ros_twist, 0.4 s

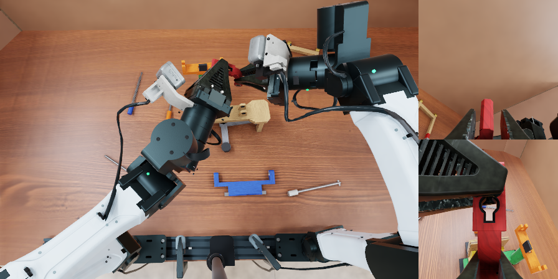R 336 -36 342, 23 86 -46, 97 -15 20, 13. L 332 9 380, 92 -37 9, -25 -40 88, 21. Camera 62 30 787, 31 0 -95, -1 -100 0

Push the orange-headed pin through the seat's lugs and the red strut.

right_twist: {linear: {x: 0.028, y: -0.012, z: 0.008}, angular: {x: -0.03, y: -0.11, z: -0.07}}
right_gripper: {position: 0.001}
left_twist: {linear: {x: -0.070, y: 0.068, z: -0.049}, angular: {x: 0.19, y: 0.02, z: 0.00}}
left_gripper: {position: 0.022}
